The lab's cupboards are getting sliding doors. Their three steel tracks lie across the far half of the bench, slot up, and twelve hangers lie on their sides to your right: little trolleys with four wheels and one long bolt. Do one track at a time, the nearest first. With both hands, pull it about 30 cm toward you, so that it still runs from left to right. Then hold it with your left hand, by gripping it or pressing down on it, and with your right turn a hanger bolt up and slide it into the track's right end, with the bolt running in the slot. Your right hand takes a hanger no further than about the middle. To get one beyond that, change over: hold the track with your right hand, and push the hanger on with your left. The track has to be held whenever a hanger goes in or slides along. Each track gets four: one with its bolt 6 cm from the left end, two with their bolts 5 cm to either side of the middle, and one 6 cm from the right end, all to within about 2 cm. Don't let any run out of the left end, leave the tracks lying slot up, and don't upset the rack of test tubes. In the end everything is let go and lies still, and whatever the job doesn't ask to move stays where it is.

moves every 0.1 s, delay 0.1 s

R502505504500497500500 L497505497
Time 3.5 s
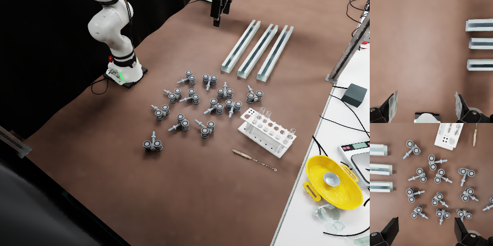C554 R524615437495600503453501412081e420555487 L648613636491599512447506415081e562556704

R503510509500494499500 L493510494
R509529524499485498495 L480528482500500500495
R512543536499477497495 L470541473500500500495
R514554544498473497500 L463552467500501499495
R514554542499472496500 L464552467499502499500
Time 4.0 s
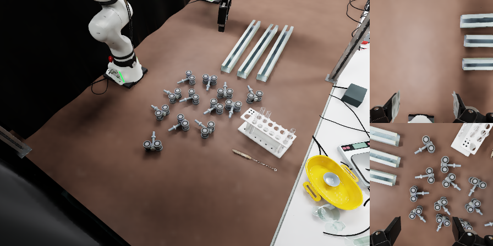C554 R529631451497600501484501401076e419555489 L637628626491599513446506416076e560556703

R514553541499471496500 L464551468499514499500
R515553543500471496500 L465551468499526500500
R516553544501472496500 L465551467499534499500
R517553544501472496500 L467552467498537499500
R517554543501472496500 L467551467496538499500
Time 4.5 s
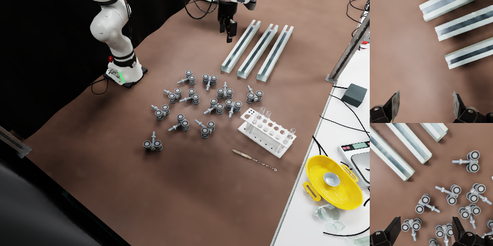C554 R537662476503600501542500409076e425556491 L616658606499599513410505458076e560557697

R516554544502472497500 L466551467495538500500
R517558544502471497500 L467553468494538501500
R518561543503471497500 L466555467494539501500
R516567540503474497500 L467563467495538502500
R514568535502477498500 L467569467496537503500
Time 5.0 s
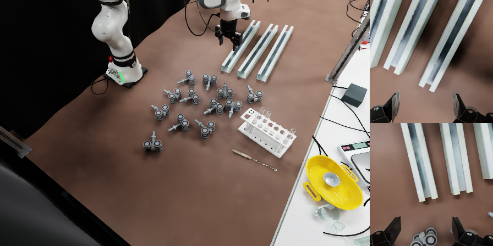C554 R544691497505600507580500439076e438561491 L599684590502600504402501522076e564561688

R510547520501486498500 L477561474497528503500
R507525510500495499500 L486548481497518502500
R503502499 L497520492499509500500
L498506497
L501498500
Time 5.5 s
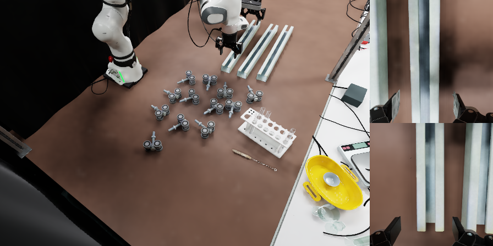C554 R546704503505599509587500450076e450567490 L591705582499600500414499550076e573568676

hold
hold
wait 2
R502503501 L501503500
R503507503 L502507499
R506520504 L503520498
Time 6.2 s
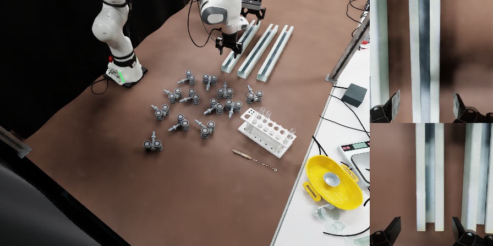C554 R547706504505600508587500450076e453569490 L592706583500600501414499550076e574570674

R508531504 L504530496
R506535502 L502534496
R503530501 L501530497
R501515500500500500460 L500516498500500499460
R501506500500500500460 L501507498500500499460
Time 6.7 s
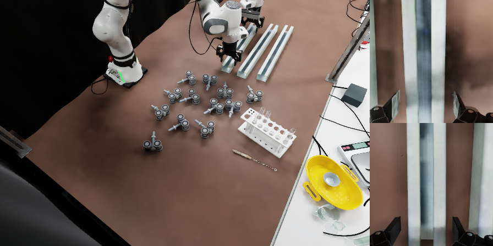C554 R548719504505600509587500450073e460574489 L592720582500600501414499550072e577575669

R502501500500500500460 L501500498499500500460
R500501501500500500468 L501500500500500500468
R500501501500500500474 L500501501500500500473
R500501501500500500474 L500501501500500500473
R500501501500500500474 L500501501500500500473
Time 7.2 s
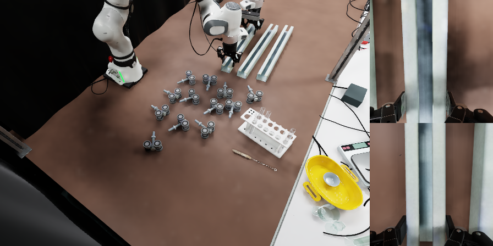C554 R548719504505600509587500450057e460574489 L593719582500600500414500550057e577575669

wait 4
R500500501 L500499501
R500498501 L500497501
R493496506 L493495506
R486494512 L487494511
R471495523 L473494522
R463495530 L465494528
R458496534 L460495533
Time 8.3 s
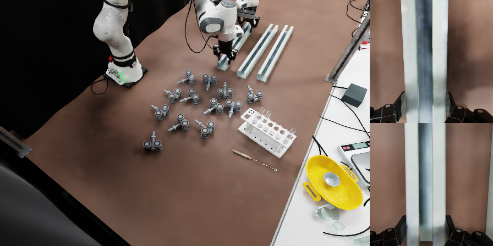C554 R538719513504600509586501450057e456571492 L583719591500600501414499550057e573571672

R459496534500501499490 L462494532499501500490
R460496533 L463494531
R459496533 L463495531
R459497533 L461496532
R459497532 L462496531
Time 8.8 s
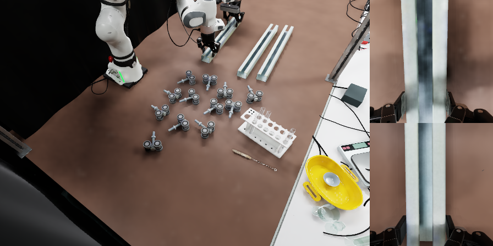C554 R516719532504600509586501449057e447565500 L562719608500600501414499552057e563564680

R460497533500501499490 L463496532499501499490
R459496533 L463495531
R459496533 L463495531
R460497532 L462496531
R467499525 L470498525
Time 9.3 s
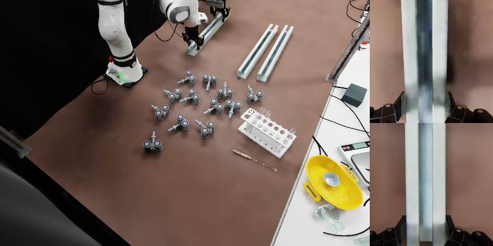C554 R495718550505599509585500448057e439562506 L541719626500600501415500553057e554559687

R474501519 L477499519
R488502507 L491500507
R496503500 L499501500
R500502496 L503501496
R499502497 L503501497
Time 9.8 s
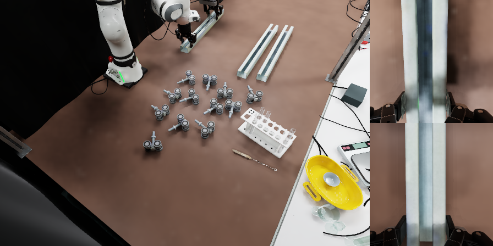C554 R489719555506599509585500448057e437561509 L535719631500600500415501553057e550558690

R498501498
R498501498
R498501498
R498501498
R498501498
R498501498
R498501498
R498501498
R498501498
R498501498
R498501498
R498501498
R498501498
R498501498500500500516 L501500499
R498501498500500500516
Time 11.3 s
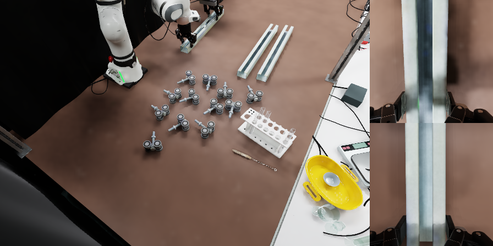C554 R489719555506599509585500448057e436561509 L535719631501600500415501553057e550558690

R498496498500500500516 L500500500
R503489501500501500508
R503470501
R501456501
R503453489502499499500
